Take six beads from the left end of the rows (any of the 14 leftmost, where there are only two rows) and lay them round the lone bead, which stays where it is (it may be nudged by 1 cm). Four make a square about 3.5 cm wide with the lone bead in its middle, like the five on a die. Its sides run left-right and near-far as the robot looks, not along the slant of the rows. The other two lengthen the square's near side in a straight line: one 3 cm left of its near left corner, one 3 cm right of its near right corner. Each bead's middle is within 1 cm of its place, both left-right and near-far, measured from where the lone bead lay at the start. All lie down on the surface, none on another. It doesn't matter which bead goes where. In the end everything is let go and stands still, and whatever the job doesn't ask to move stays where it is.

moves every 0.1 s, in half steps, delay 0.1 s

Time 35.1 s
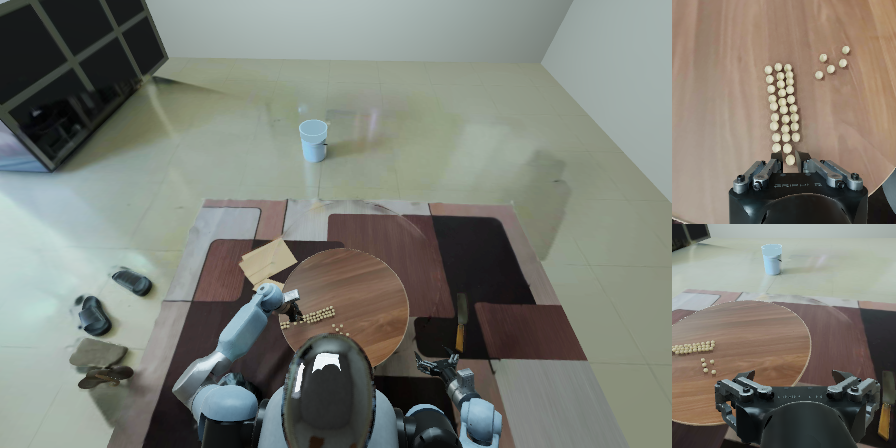C552 R580780331482559578598503520104e561739187 L459834376534594509525500403020e392757290

L470502506500494500500
L476502506
L484502503
L486502503
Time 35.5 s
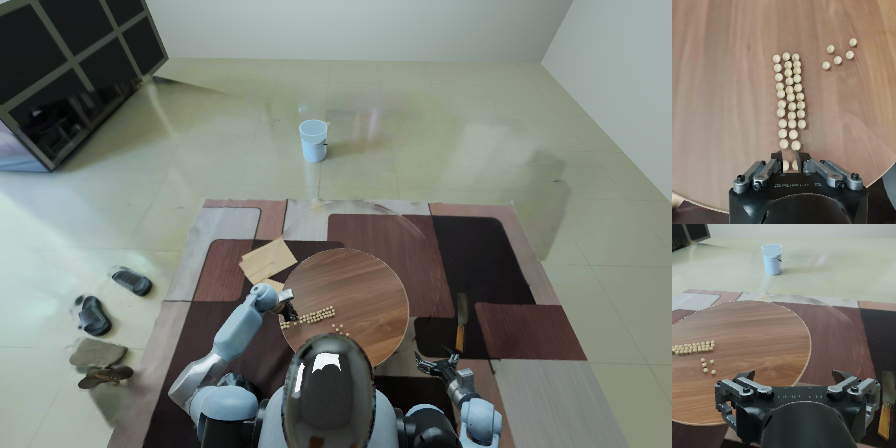C552 R580780331482559578598503520104e561739187 L454834377534594510528500404020e390756288

L486502501
L482502501e501504492
L482502503e503506492
L488502503
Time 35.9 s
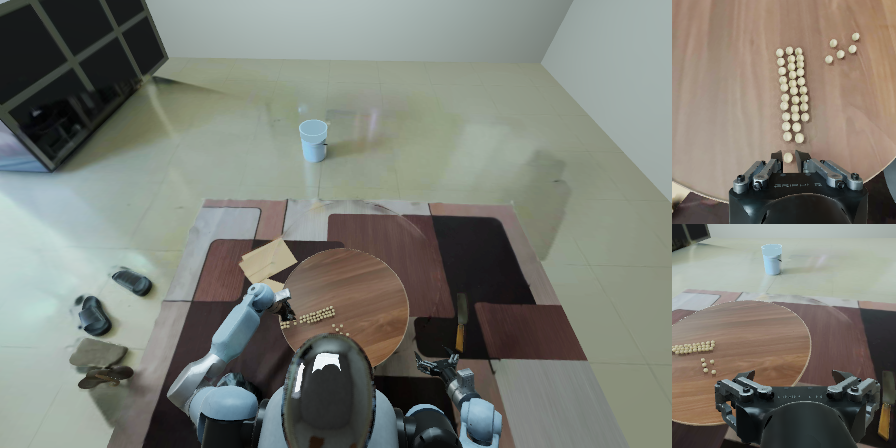C552 R580780331482559578598503520104e561739187 L451834377533594510528500404020e390756288

L492502501
L496500498
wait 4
L498514500
L498528500
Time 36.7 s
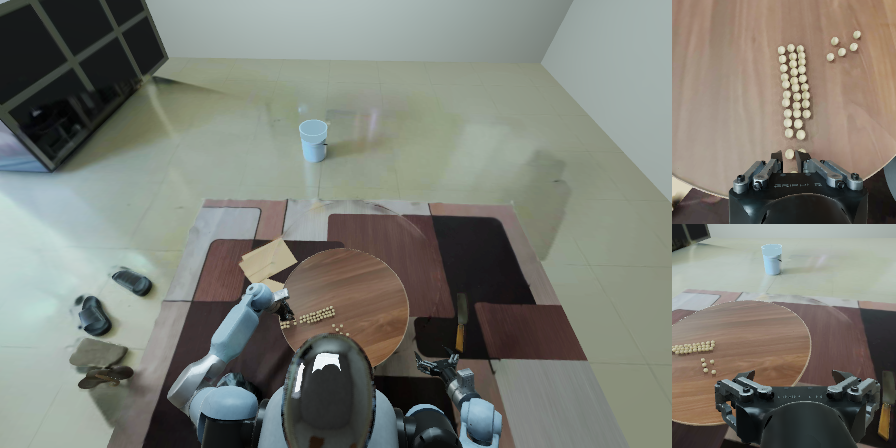C552 R580780331482559578598503520104e561739187 L450835377534594510528500404020e390756287

L498530498
L500524498
L500514500500498502480
L502508498500498502480
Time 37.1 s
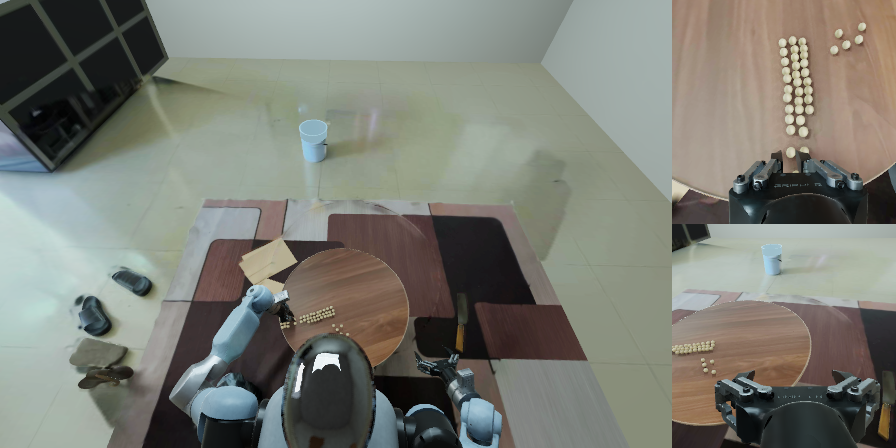C552 R580780331482559578598503520104e561739187 L449839377533594510528500404016e391757287

L502504498500500500488
L502502498500500500491
L502502498500500500491
L502502498500500500491
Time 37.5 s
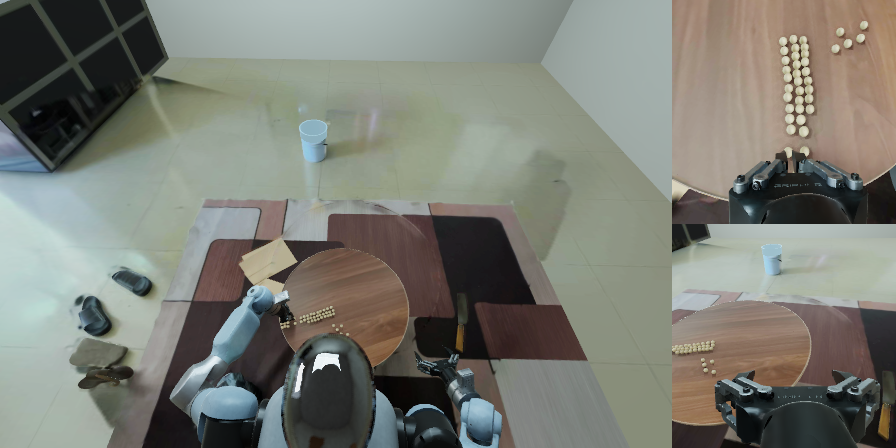C552 R580780331482559578598503520104e561739187 L449839377533594510529501404010e391757287

L502476500
L502450500
L500458504
L500480506
L500496502
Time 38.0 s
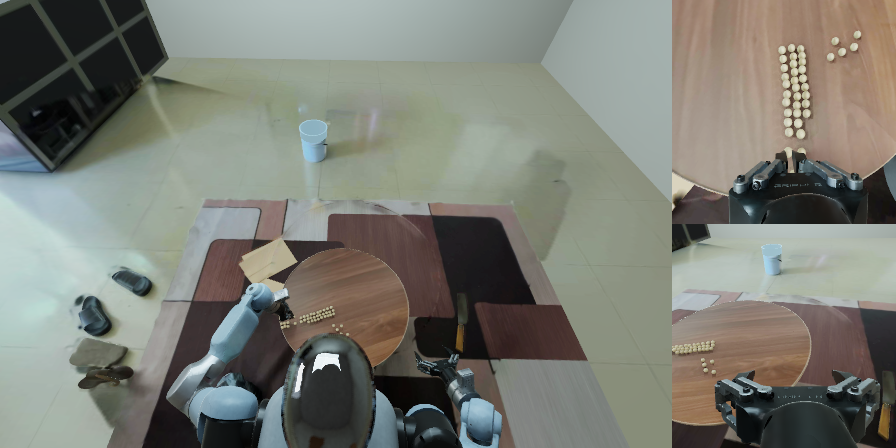C552 R580780331482559578598503520104e561739187 L449834377533594510528501404010e390756287

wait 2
L521496492
L541496487500502500491
L564498477500512500491
L570500475500518500491
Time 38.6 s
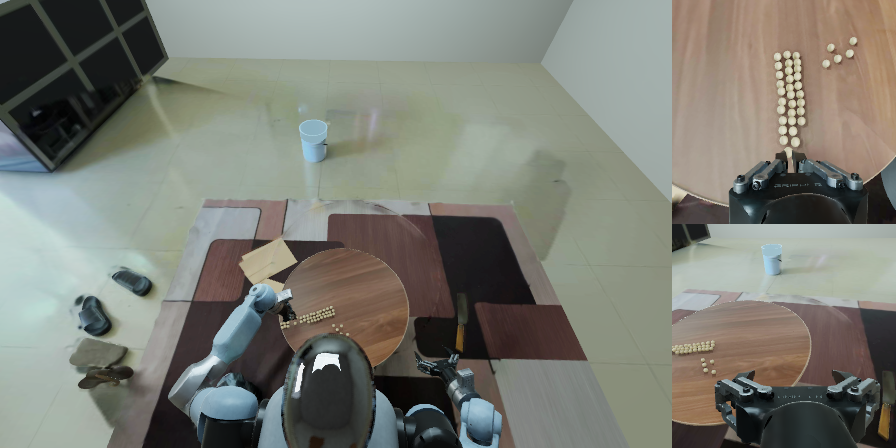C552 R580780331482559578598503520104e561739187 L454833375533594510527500404010e391757287

L567496479500518498491
L567496479500516500491
L566496477502518500491
L572496474500520498491
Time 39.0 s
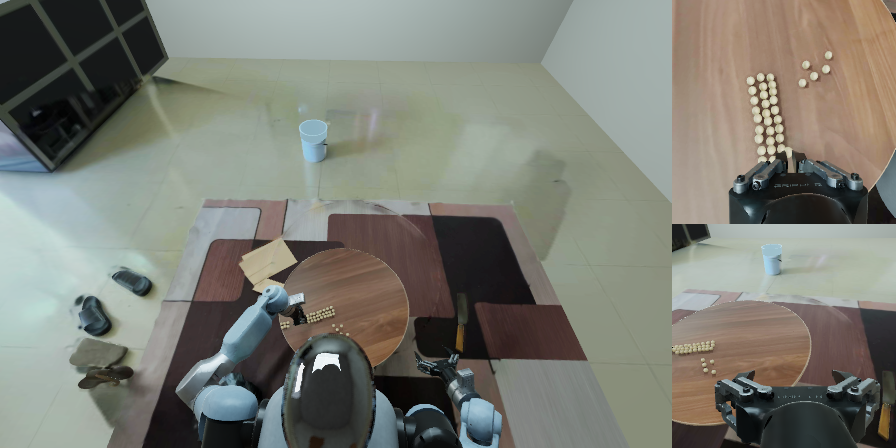C552 R580780331482559578598503520104e561739187 L467833371534594506516500401010e395759290

L568498477500518500491
L573498478502518500491
L566498475500518500491
L560500477500516500491
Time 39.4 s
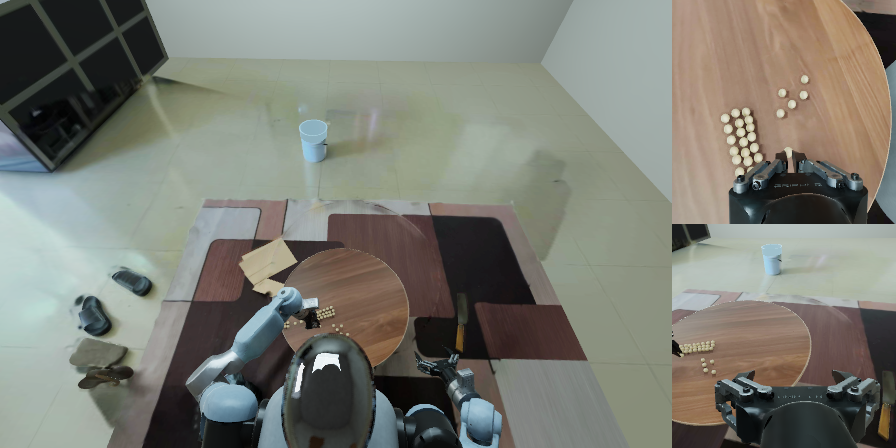C552 R580780331482559578598503520104e561739187 L483833365535594500502500400010e401760294

L551504484500512500491
L543508485500510500491
L525506492500508500491
L518510495
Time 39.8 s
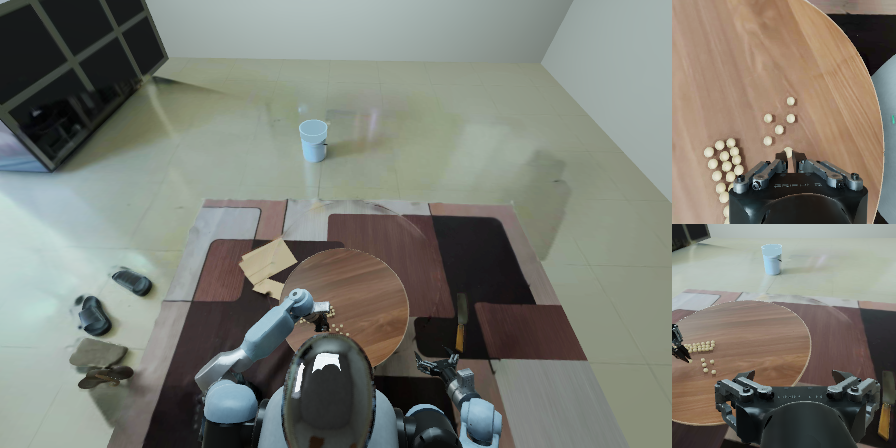C552 R580780331482559578598503520104e561739187 L491834362535594498495500400010e405762297

L514516497
L516518495
L512516493
L508512495
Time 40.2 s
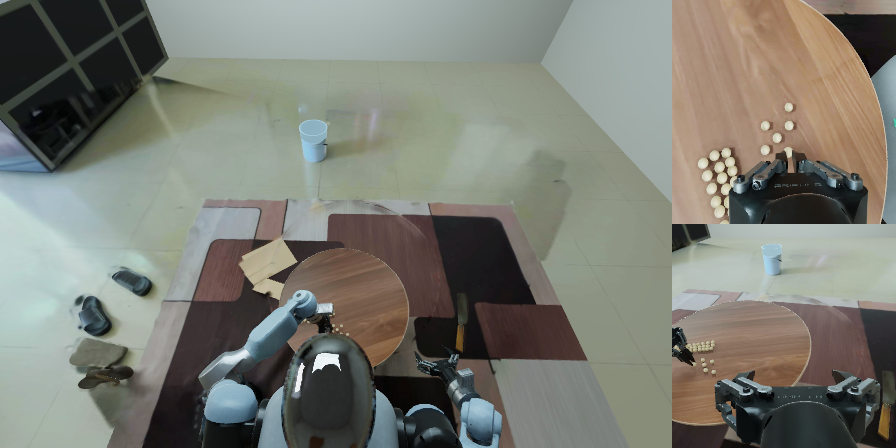C552 R580780331482559578598503520104e561739187 L494836361535594498494500400010e407763297

L504512498
L502514500
L502518500
L502512500
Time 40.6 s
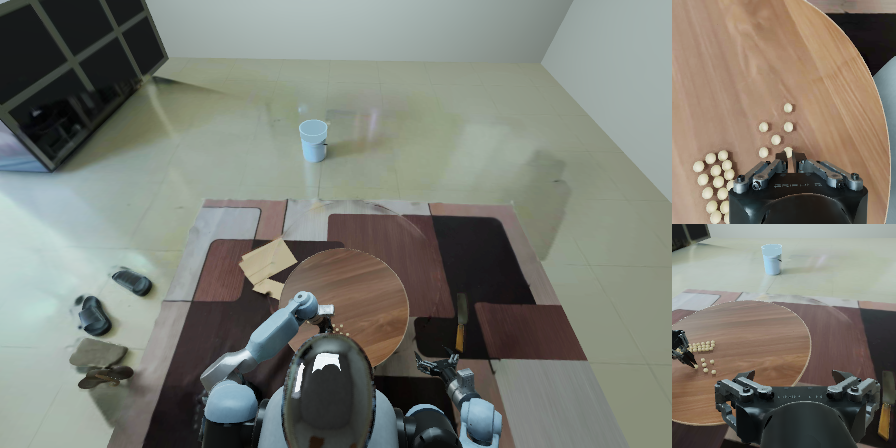C552 R580780331482559578598503520104e561739187 L495838361535594498494500400010e408763296

L500506498500500500514
L500504500502500500512
L500504500502500500509e507506491
Le508506493
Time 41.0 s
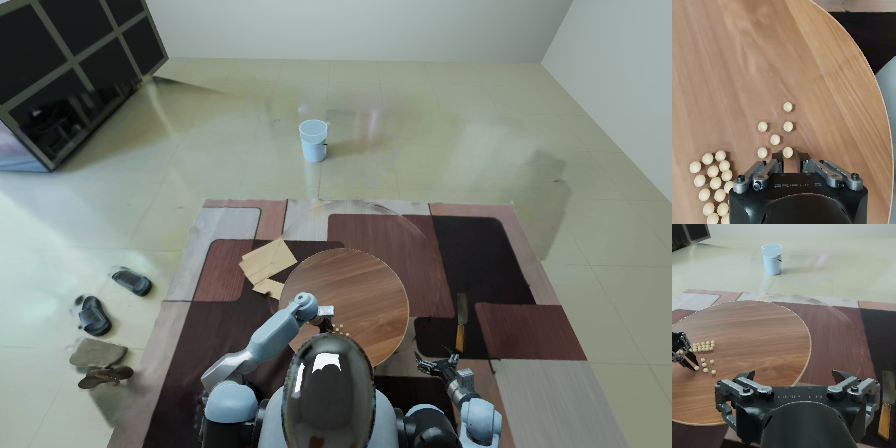C552 R580780331482559578598503520104e561739187 L494840361535594498494500400019e408764296

L504498500
hold
hold
L498476502
L494456502
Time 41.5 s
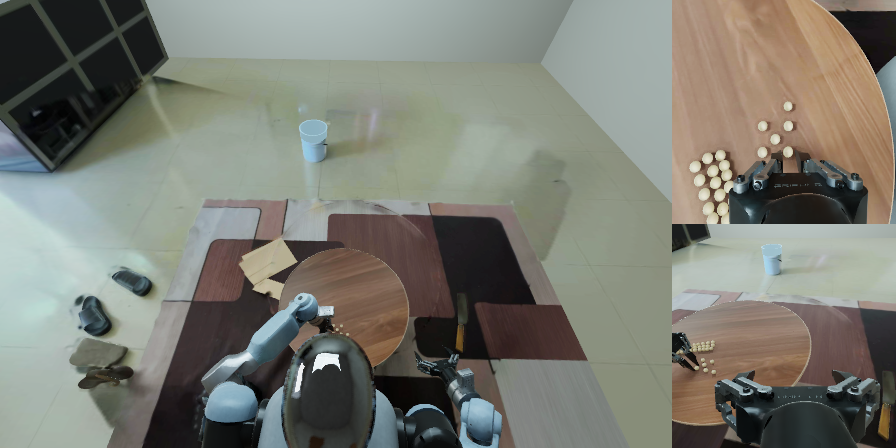C552 R580780331482559578598503520104e561739187 L495839360535594498494500400020e408764295

L465460515502492500500
L439478521500484500500
L429490519500482502500
L433496517500482502500
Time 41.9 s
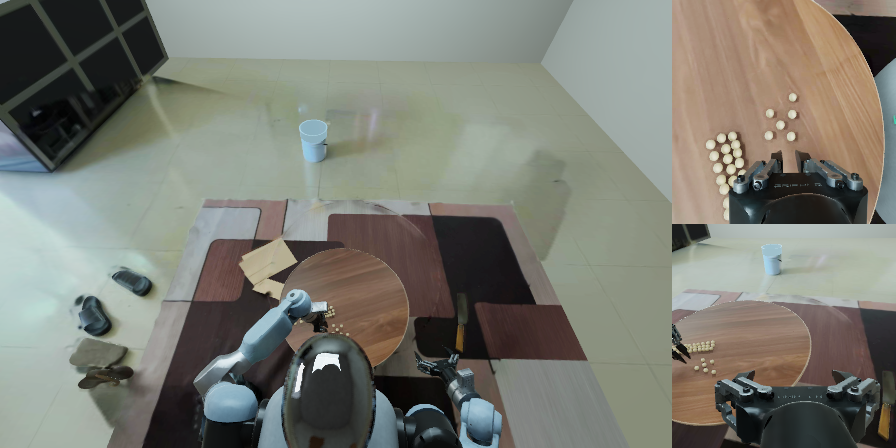C552 R580780331482559578598503520104e561739187 L487833363535594500501500400020e403762294

L433500517500482500500
L425506520500480500500
L451504514500488500500
L453504512500488500500
